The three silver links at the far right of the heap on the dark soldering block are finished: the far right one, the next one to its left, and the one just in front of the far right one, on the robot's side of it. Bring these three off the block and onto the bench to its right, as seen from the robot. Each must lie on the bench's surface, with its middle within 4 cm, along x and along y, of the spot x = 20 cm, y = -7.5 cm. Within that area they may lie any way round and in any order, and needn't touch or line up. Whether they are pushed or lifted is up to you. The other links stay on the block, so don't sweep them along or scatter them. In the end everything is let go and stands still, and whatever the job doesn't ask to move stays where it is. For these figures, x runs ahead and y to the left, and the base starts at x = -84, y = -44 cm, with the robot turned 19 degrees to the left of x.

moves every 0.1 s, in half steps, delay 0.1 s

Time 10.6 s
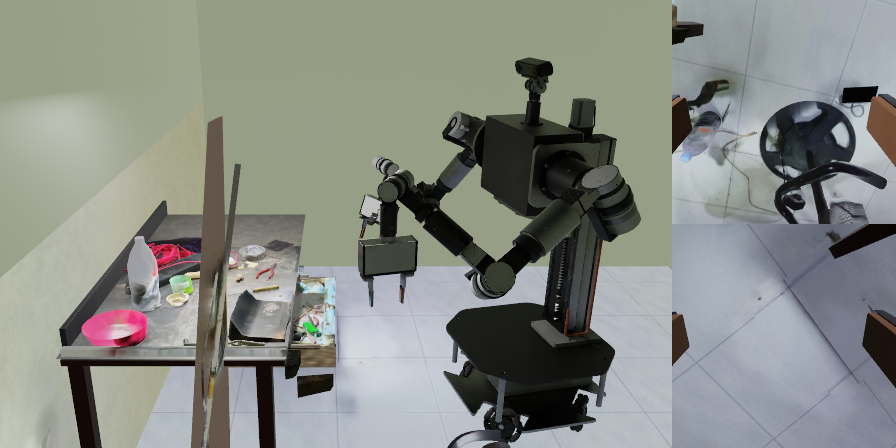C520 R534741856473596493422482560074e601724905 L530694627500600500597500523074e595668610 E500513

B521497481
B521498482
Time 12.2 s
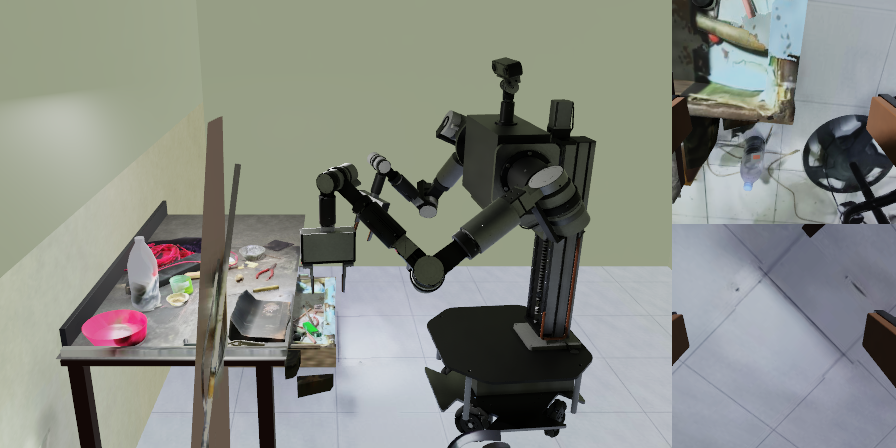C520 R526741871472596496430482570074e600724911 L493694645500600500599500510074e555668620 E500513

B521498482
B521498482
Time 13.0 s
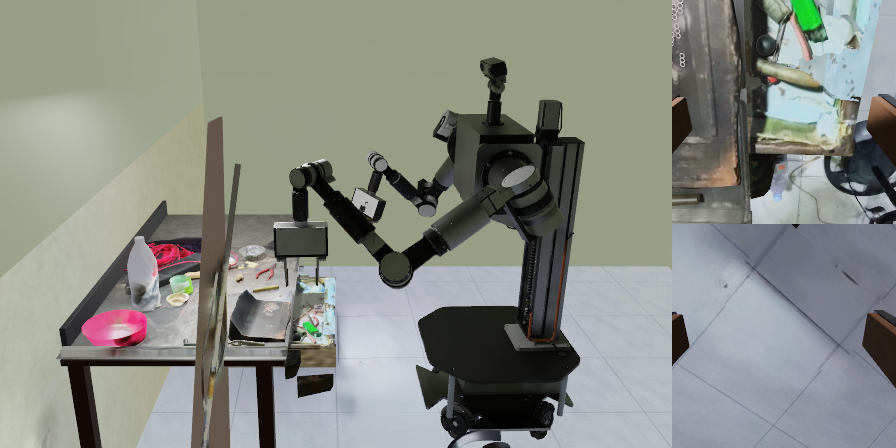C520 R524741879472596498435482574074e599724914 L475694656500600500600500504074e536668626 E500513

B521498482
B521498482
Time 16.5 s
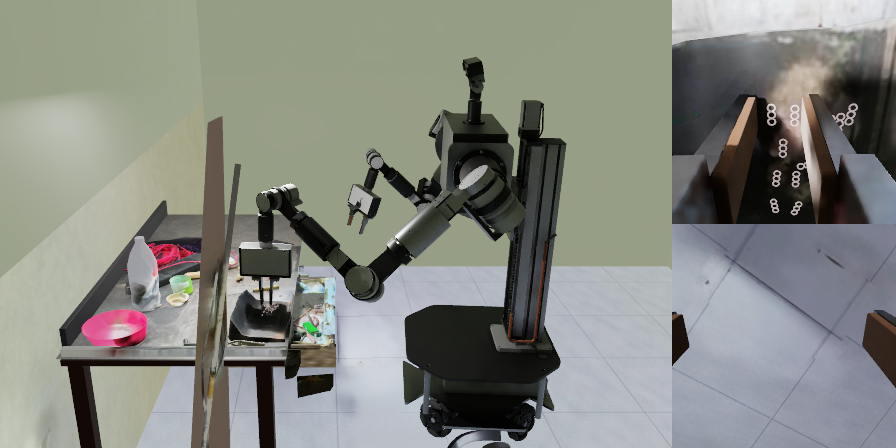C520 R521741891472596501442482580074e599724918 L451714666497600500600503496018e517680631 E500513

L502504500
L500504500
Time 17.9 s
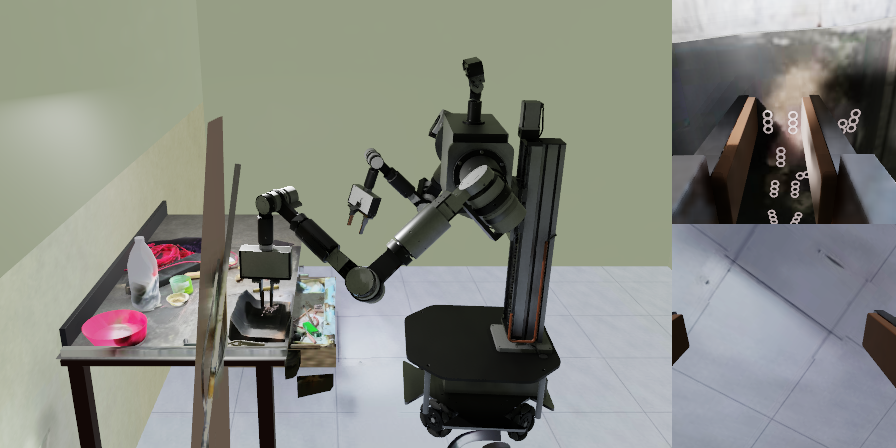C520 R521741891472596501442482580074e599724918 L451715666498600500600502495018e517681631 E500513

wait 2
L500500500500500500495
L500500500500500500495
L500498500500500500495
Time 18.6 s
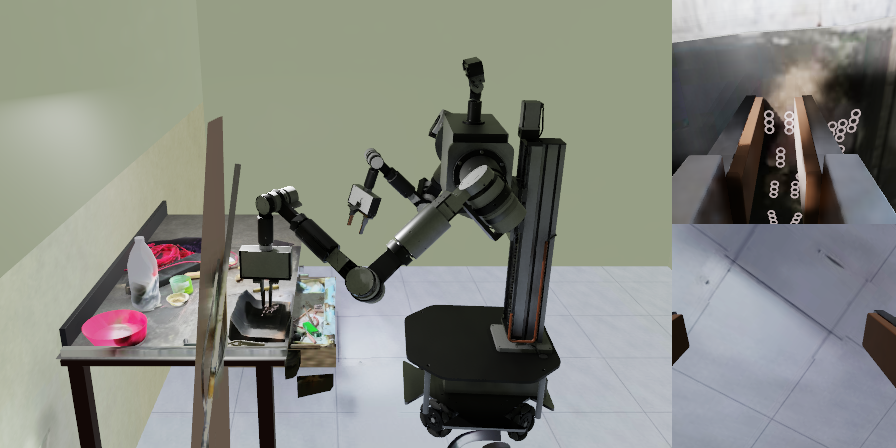C520 R521741891472596501442482580074e599724918 L451716666498600500600502495010e517681631 E500513

L500500500500500500495
L500498500500500500495
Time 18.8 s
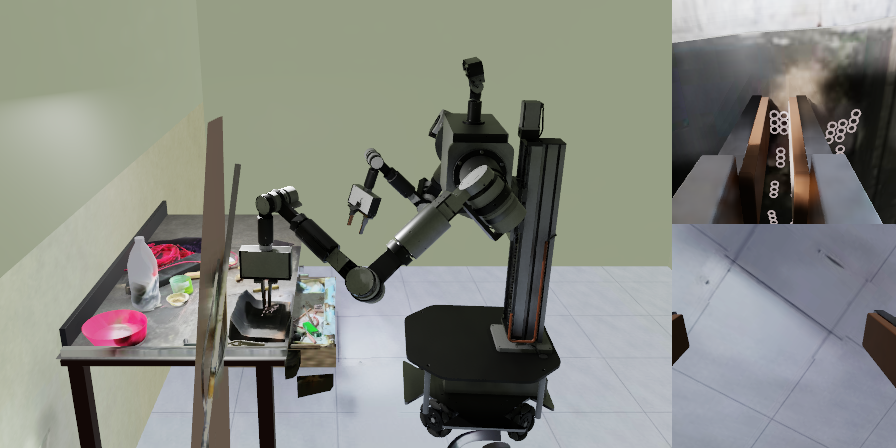C520 R521741891472596501442482580074e599724918 L451716666498600500600502495007e517681631 E500513

L500498500500500500495
L500500500500500500495
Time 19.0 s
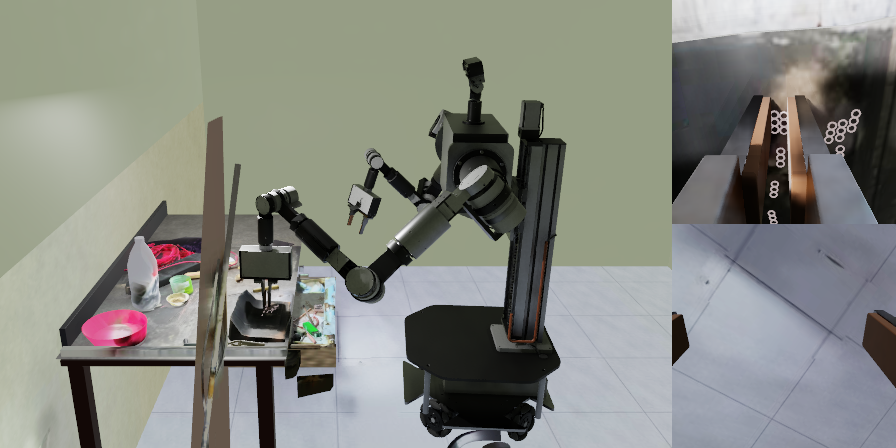C520 R521741891472596501442482580074e599724918 L451716666498600500600502495007e517681631 E500513

L500500500500500500495
L500498500500500500508
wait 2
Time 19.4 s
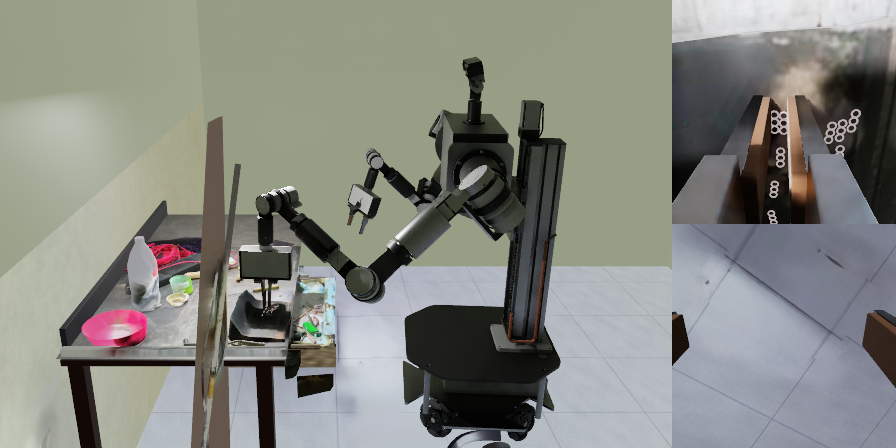C520 R521741891472596501442482580074e599724918 L451716666498600500600502495007e517681631 E500513

hold
L502490506
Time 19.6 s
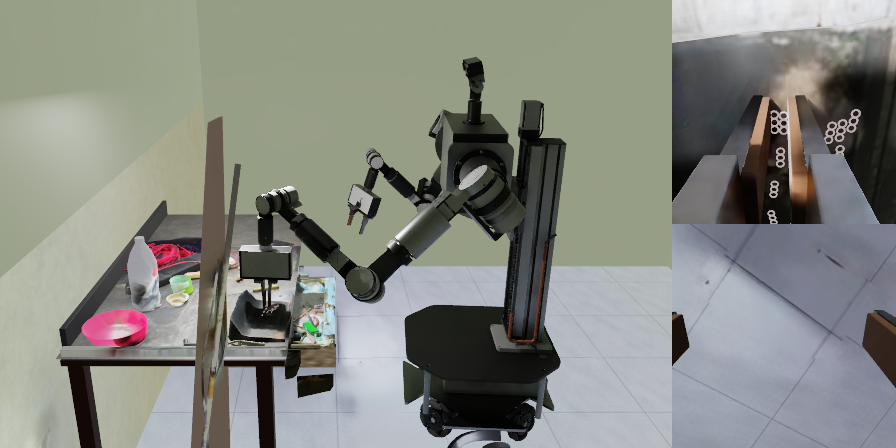C520 R521741891472596501442482580074e599724918 L451716666498600500600502495007e517681631 E500513

L503480514
L499476534
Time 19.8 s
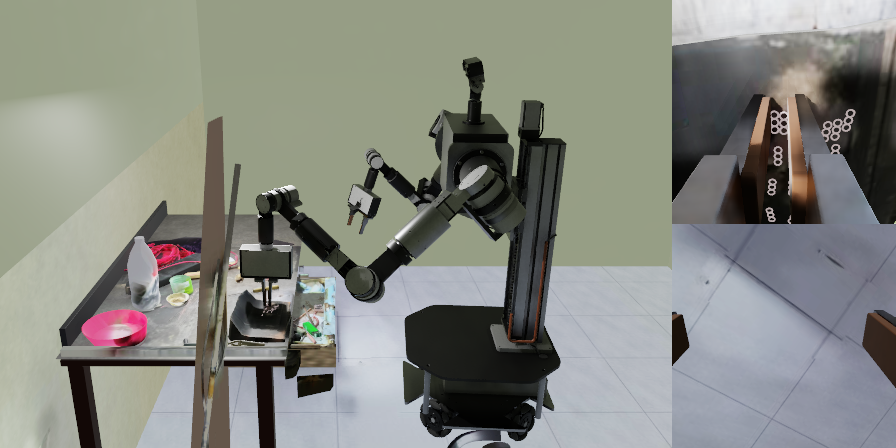C520 R521741891472596501442482580074e599724918 L452714667498600500600502495007e516680632 E500513

L496476548
L472486554
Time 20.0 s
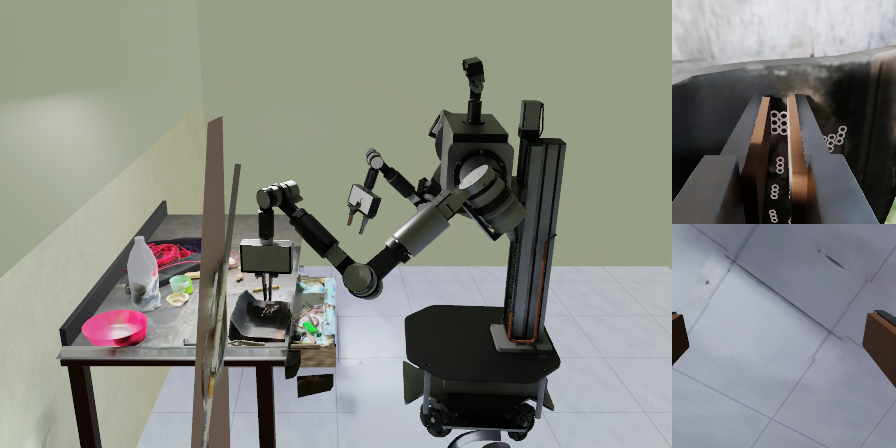C520 R521741891472596501442482580074e599724918 L451711672498600500600502495007e514679636 E500513

L450496556
L435504541
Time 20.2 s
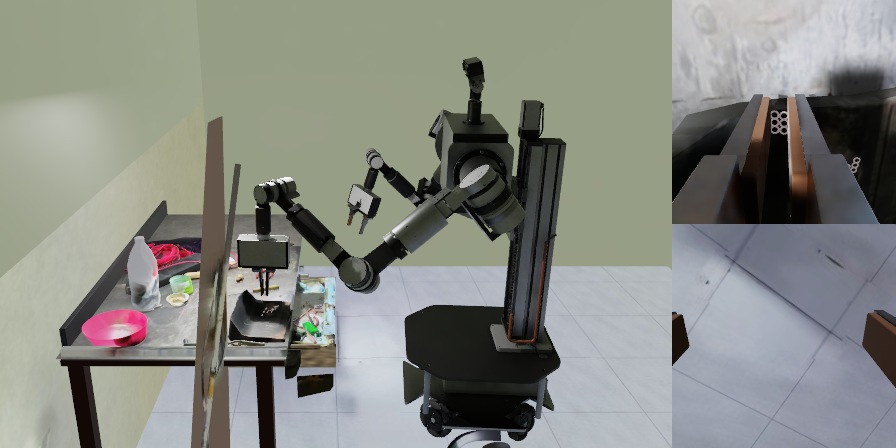C520 R521741891472596501442482580074e599724918 L446711678498600500600502495007e512675641 E500513

L424510524
L430514509
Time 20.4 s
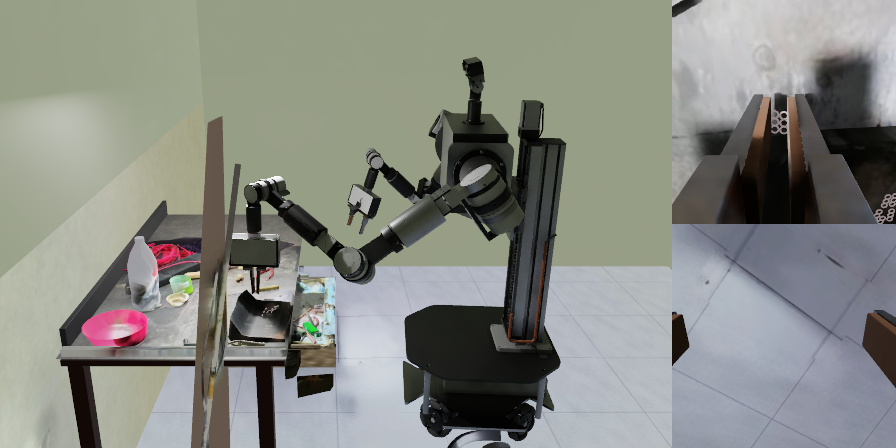C520 R521741891472596501442482580074e599724918 L437713681498600500600502495007e509670646 E500513

L442516502
L458518499
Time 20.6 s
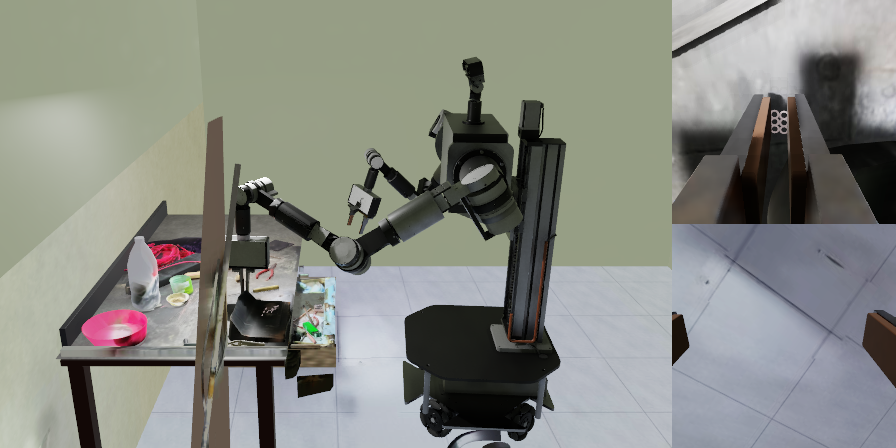C520 R521741891472596501442482580074e599724918 L431715682498600500600502495007e506665649 E500513

L472516498
L484514499
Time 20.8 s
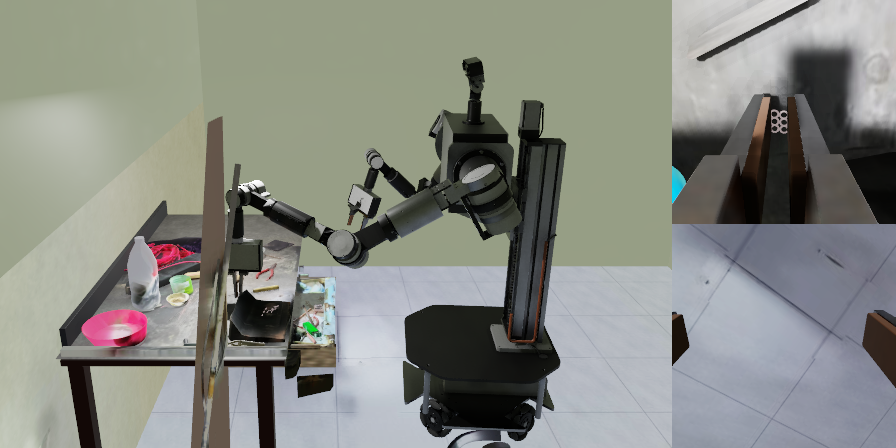C520 R521741891472596501442482580074e599724918 L428717681498600500600502495007e505663652 E500513

L490510501
L496508500
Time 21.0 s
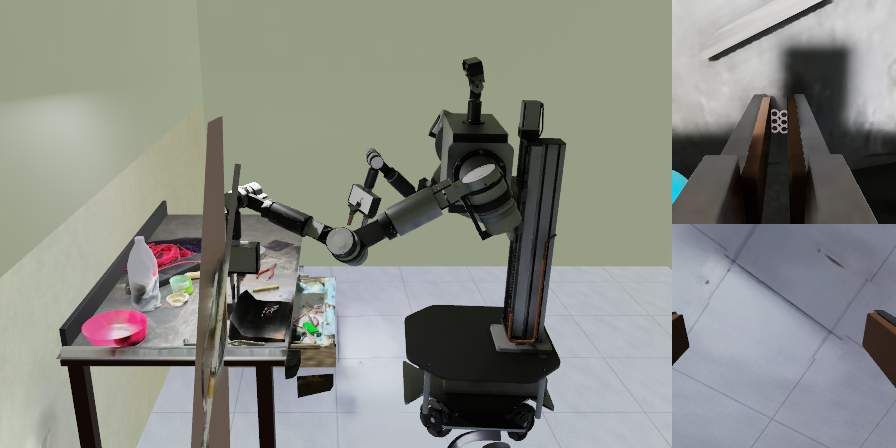C520 R521741891472596501442482580074e599724918 L427719681498600500600502495007e505662653 E500513

L500506500
hold
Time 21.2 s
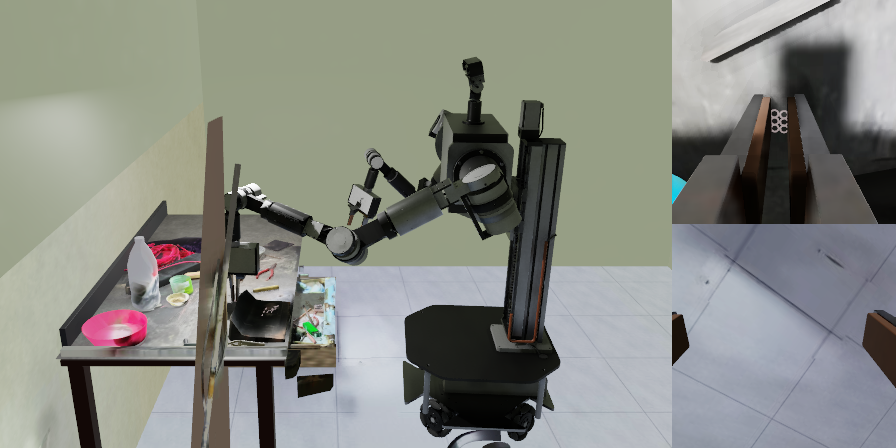C520 R521741891472596501442482580074e599724918 L427719681498600500600502495007e505662653 E500513

Le501506510
Le501504510
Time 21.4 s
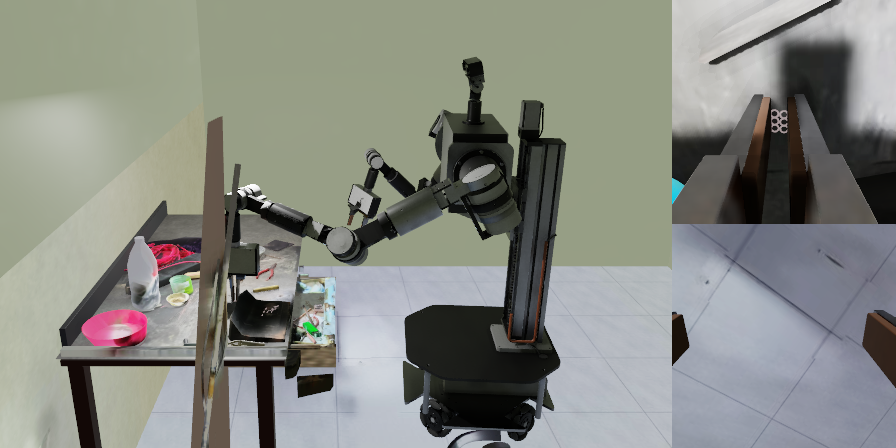C520 R521741891472596501442482580074e599724918 L426719681498600500600502495007e505663653 E500513

hold
hold
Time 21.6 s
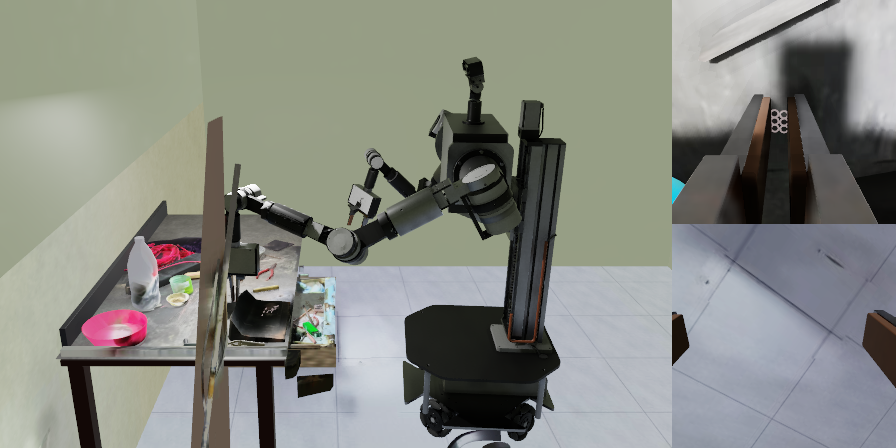C520 R521741891472596501442482580074e599724918 L427719681498600500600502495007e505663654 E500513

hold
L500500500500500500514
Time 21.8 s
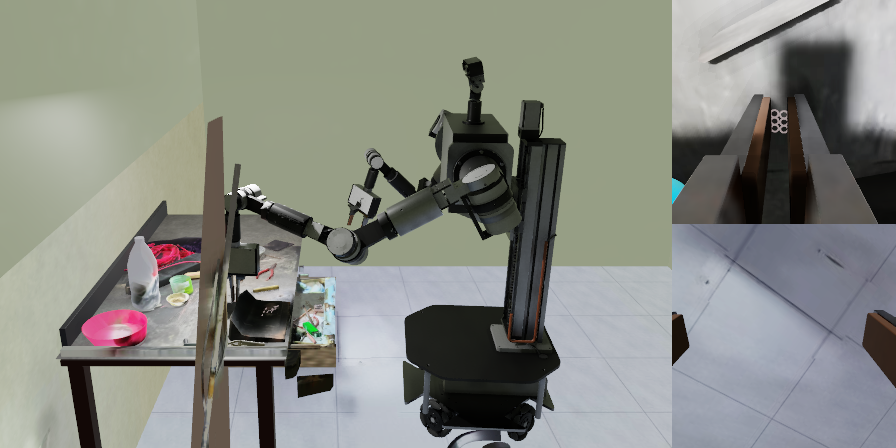C520 R521741891472596501442482580074e599724918 L427719681498600500600502495007e505663654 E500513

L500500500500500500510
hold
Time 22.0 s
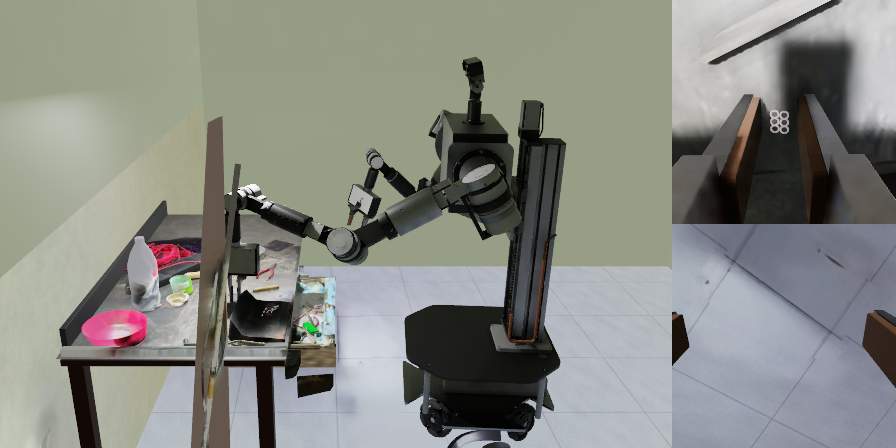C520 R521741891472596501442482580074e599724918 L427719681498600500600502495018e505663654 E500513

hold
hold
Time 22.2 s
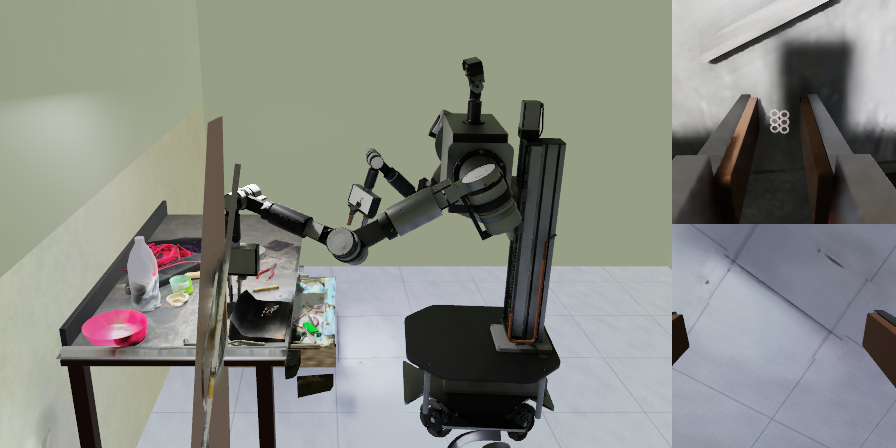C520 R521741891472596501442482580074e599724918 L427719681498600500600502495017e505663654 E500513

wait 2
L506490502
L510480503
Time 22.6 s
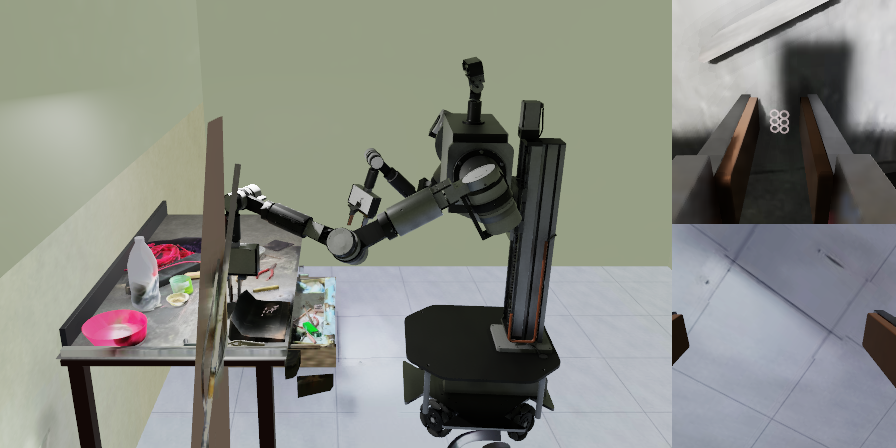C520 R521741891472596501442482580074e599724918 L427719682498600500600502495017e505663654 E500513

L523472506500498500493
L537468509500498500493
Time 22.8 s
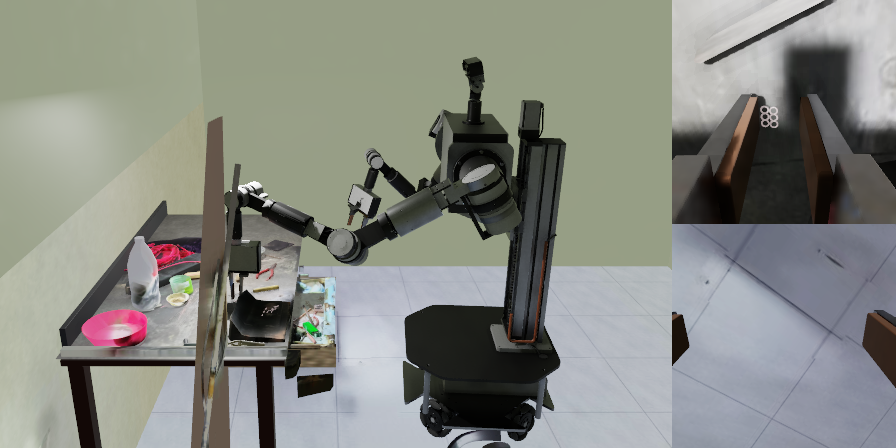C520 R521741891472596501442482580074e599724918 L430716682498600500600502495013e506665653 E500513

L550468504
L560466499
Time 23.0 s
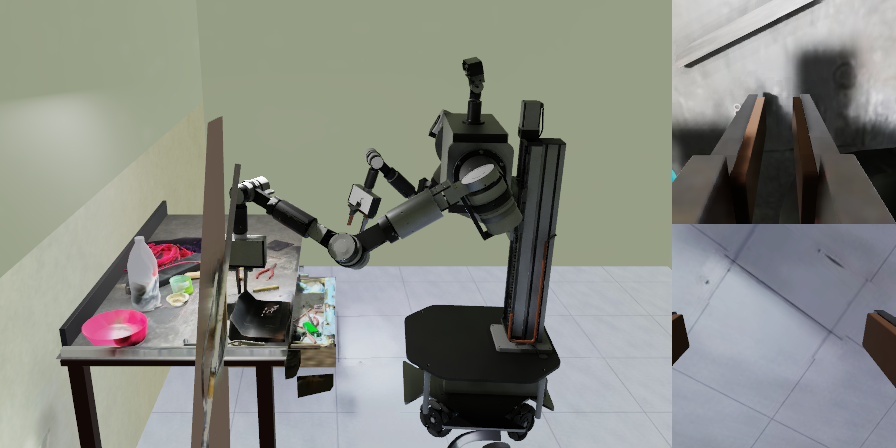C520 R521741891472596501442482580074e599724918 L435712683498600500600502495011e507668650 E500513

L563472483
L560478469500502502500
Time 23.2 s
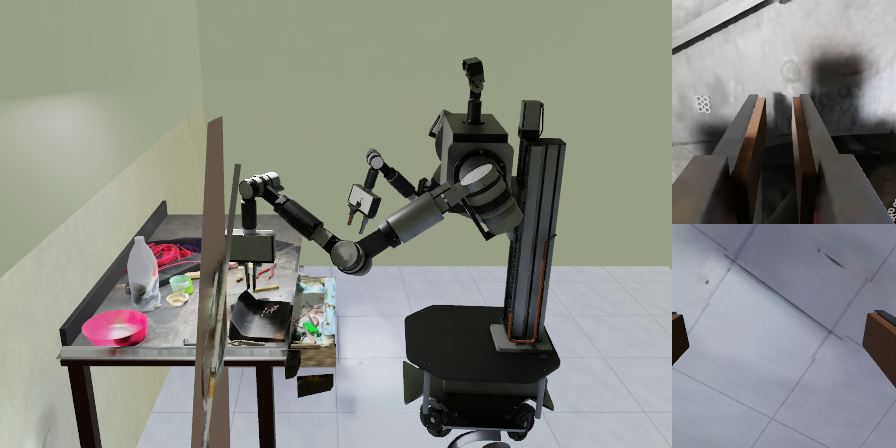C520 R521741891472596501442482580074e599724918 L442709681498600500600502495011e509672647 E500513

L549490452
L539502439e525536458
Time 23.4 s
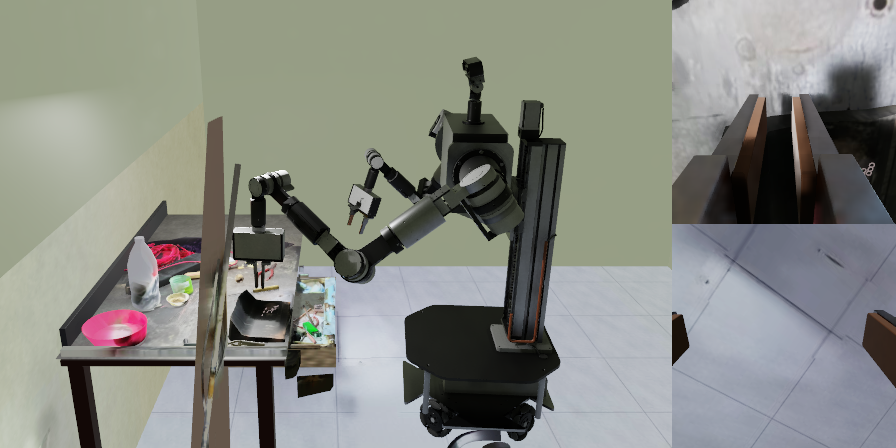C520 R521741891472596501442482580074e599724918 L447707677498600500600502494011e512676642 E500513

L524512440e523530462
L512520447
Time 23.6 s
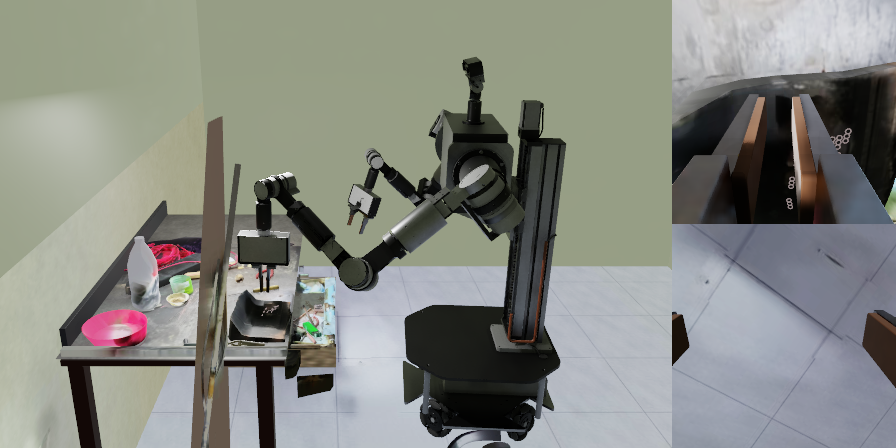C520 R521741891472596501442482580074e599724918 L450708670497600500600503494011e514679638 E500513

L507522459
L502522474
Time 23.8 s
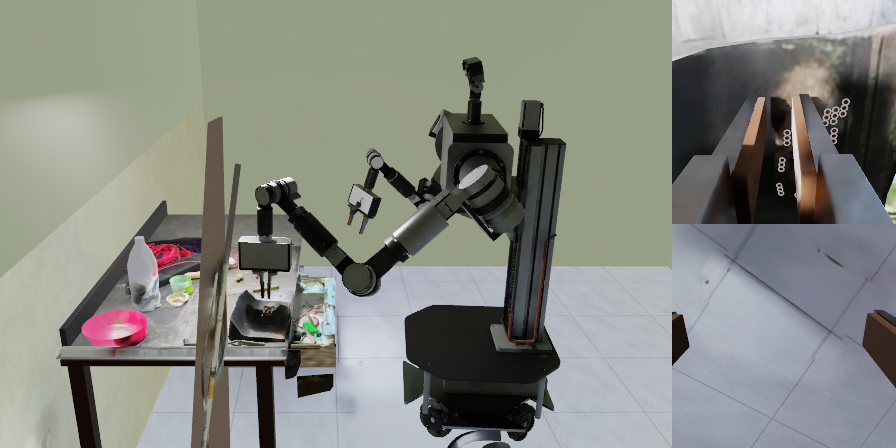C520 R521741891472596501442482580074e599724918 L451711665497600500600503495011e516681635 E500513

L501516484
L501512490
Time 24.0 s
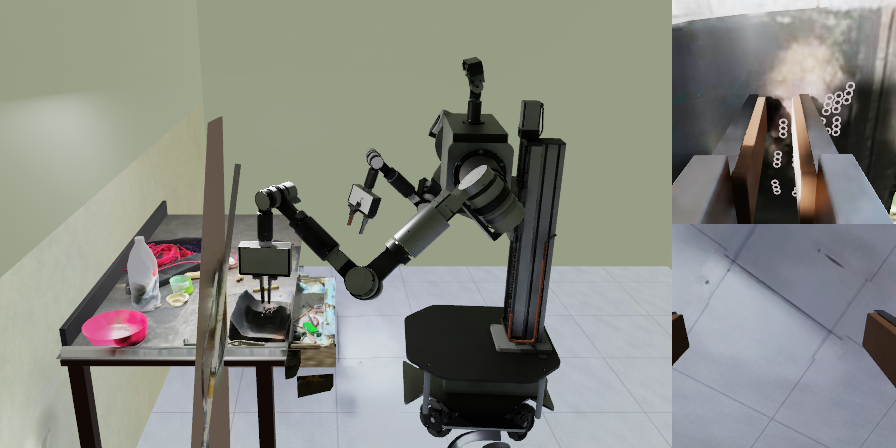C520 R521741891472596501442482580074e599724918 L451713664498600500600502495011e517682633 E500513

L500506496
hold
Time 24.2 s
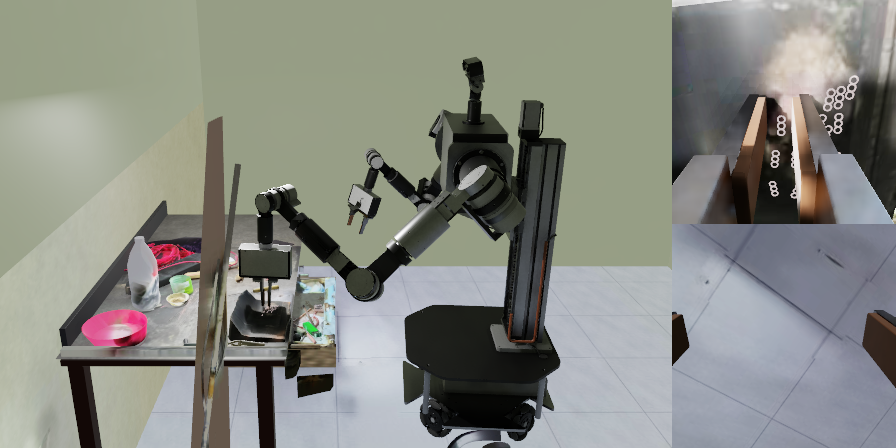C520 R521741891472596501442482580074e599724918 L451714663498600500600502495011e517683633 E500513

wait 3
L500502498500502500500
L500504498
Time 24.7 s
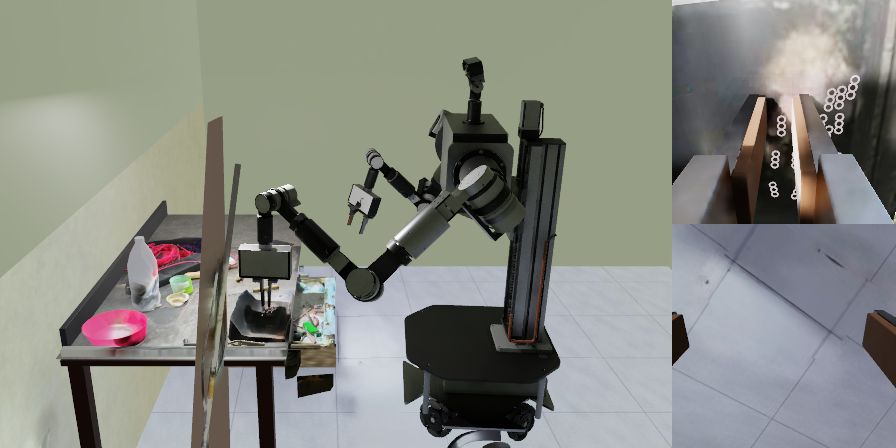C520 R521741891472596501442482580074e599724918 L451714663497600500600503494011e517683633 E500513

L502504498500502498500
hold
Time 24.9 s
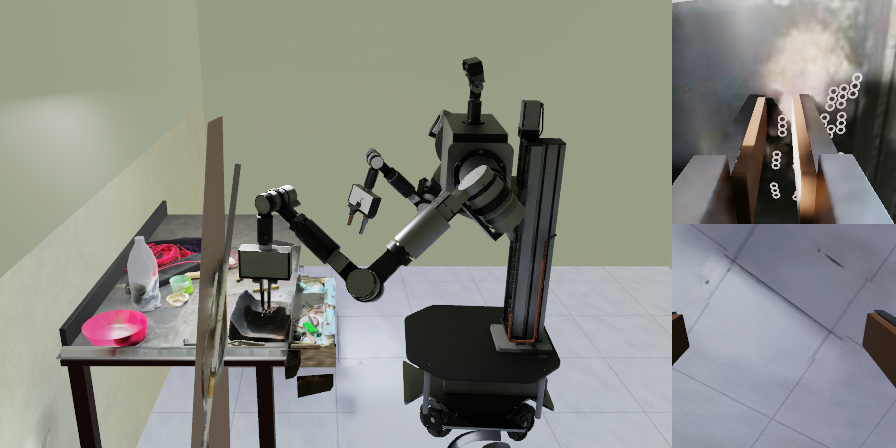C520 R521741891472596501442482580074e599724918 L451714663498600500600502493011e518683633 E500513

L500502500
L500504500
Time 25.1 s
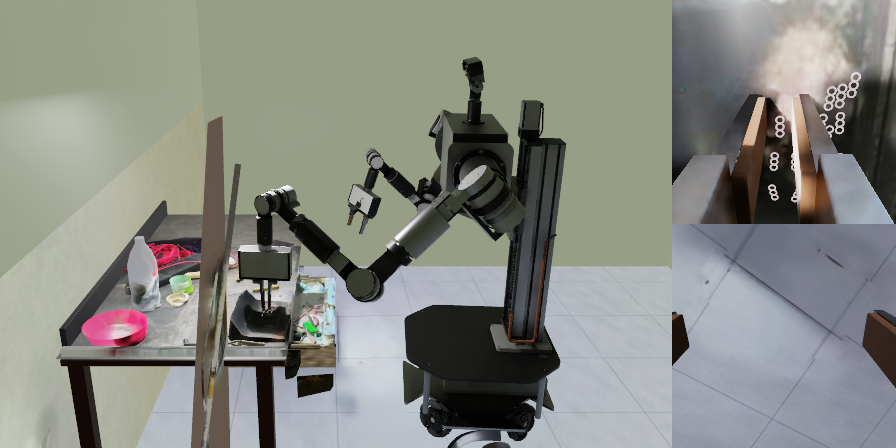C520 R521741891472596501442482580074e599724918 L451715663498600500600502493011e518683633 E500513

L500504500
L500504500
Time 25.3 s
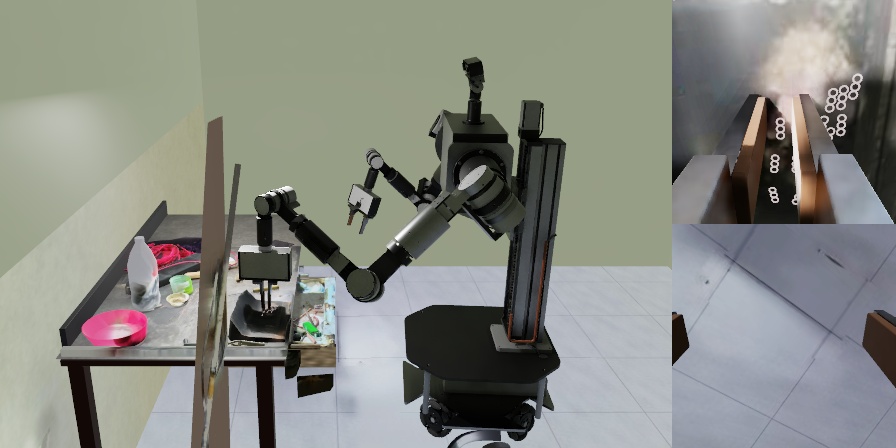C520 R521741891472596501442482580074e599724918 L451715663498600500600502493011e518683633 E500513

hold
hold
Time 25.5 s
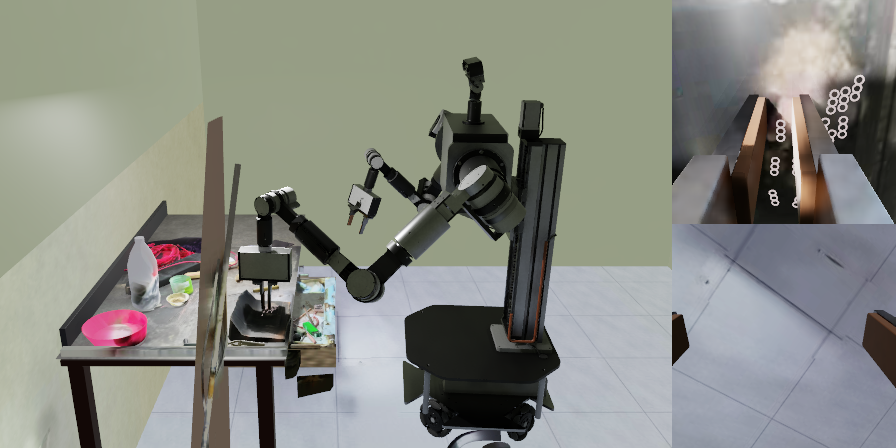C520 R521741891472596501442482580074e599724918 L451715663498600500600502493011e518683633 E500513

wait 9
L500502500
hold
hold
hold
hold
hold
L500500500500502500495
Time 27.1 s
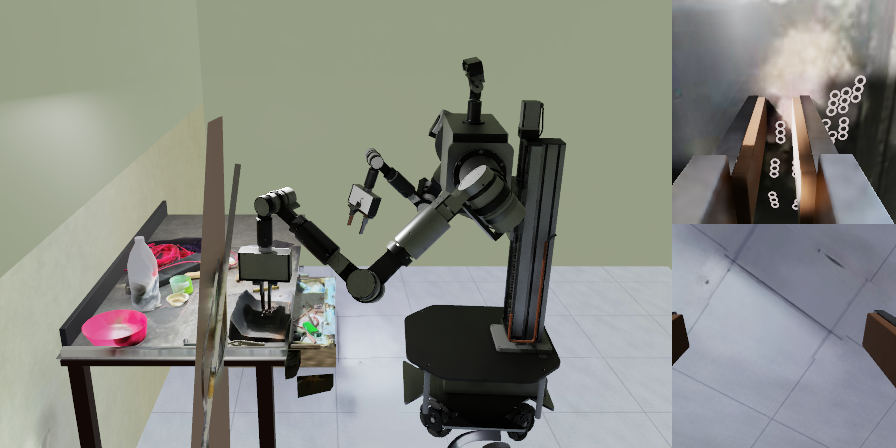C520 R521741891472596501442482580074e599724918 L451716663498600500600502493011e518683633 E500513

L500500500500502500495
L500498500500500502495
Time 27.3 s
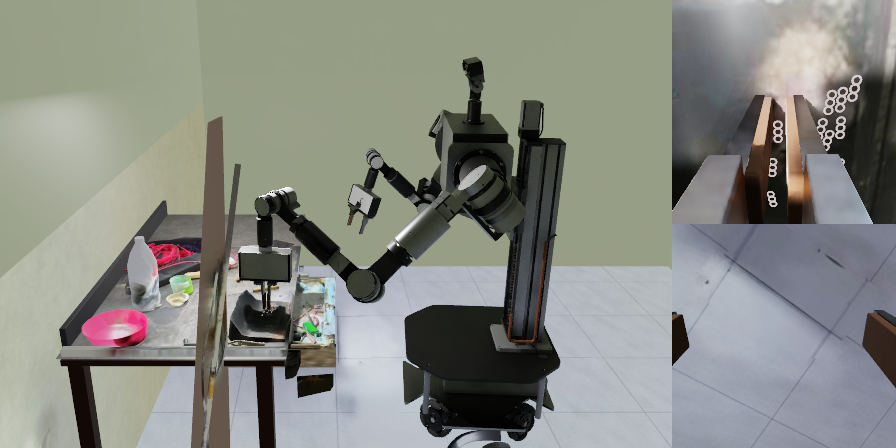C520 R521741891472596501442482580074e599724918 L451716663498600500600502492003e518683632 E500513

hold
hold
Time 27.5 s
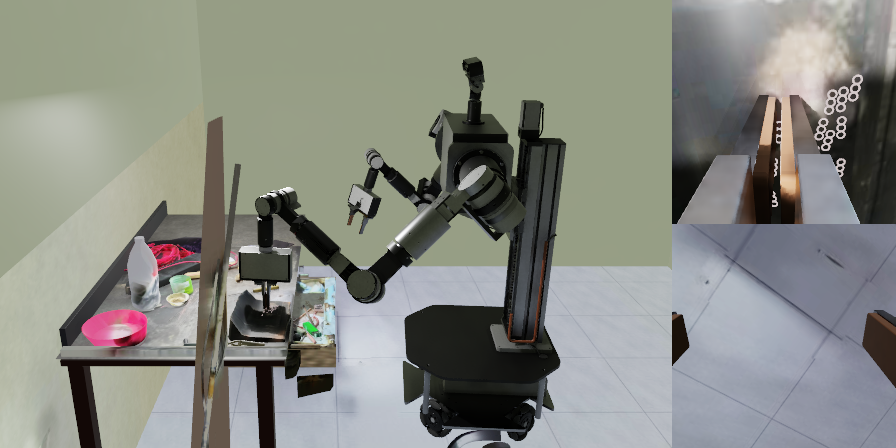C520 R521741891472596501442482580074e599724918 L451715663498600500600502492002e518683632 E500513

hold
hold
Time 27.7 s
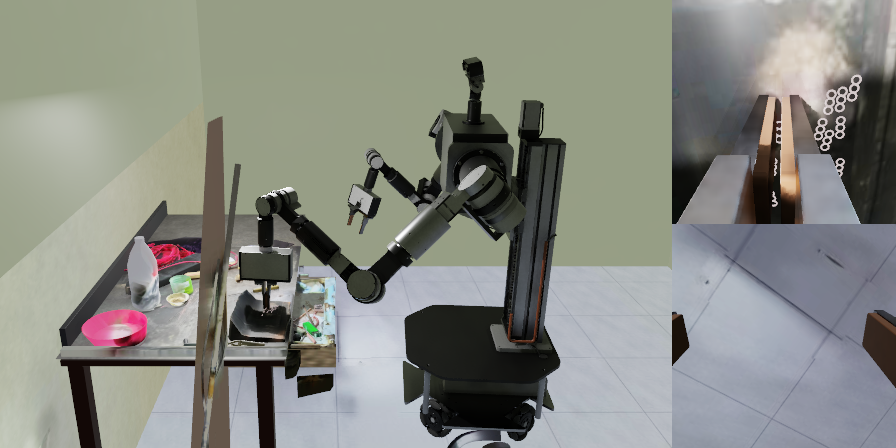C520 R521741891472596501442482580074e599724918 L451715663498600500600502492002e518684632 E500513

L500500500500500500508
hold
hold
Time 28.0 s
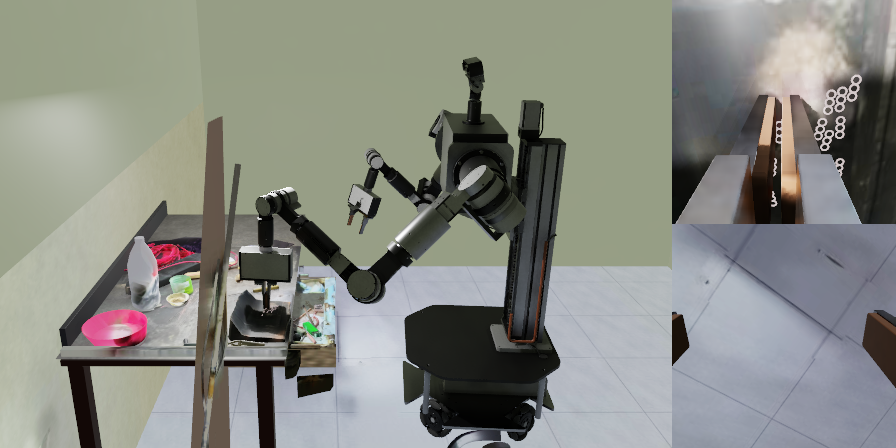C520 R521741891472596501442482580074e599724918 L451715663498600500600502492003e518684632 E500513

hold
L498490506
